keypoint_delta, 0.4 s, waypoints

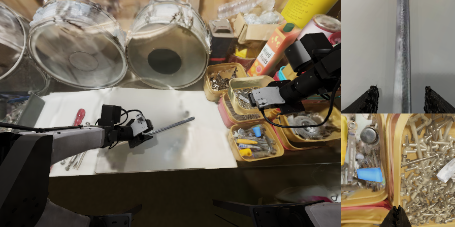R 340 402 252, 0 99 17, -13 -17 98, 2. L -84 580 220, 69 67 26, 36 0 -93, 40. Camera 593, 2 87 49, 100 -2 0

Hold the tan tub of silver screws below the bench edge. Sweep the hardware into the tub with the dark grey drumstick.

R500509500496499507498500498 L499489499499502493496503502
